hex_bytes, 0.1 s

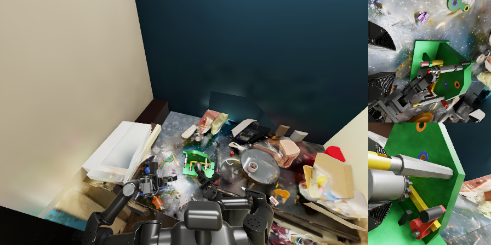R 113 1134 586, -24 34 91, 65 75 -11, 54. L -80 1008 446, 57 67 48, 81 -55 -20, 35. Camera 1192, 0 71 70, 100 0 0

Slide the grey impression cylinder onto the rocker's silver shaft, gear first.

80080080080080080055E800800800800800800A77
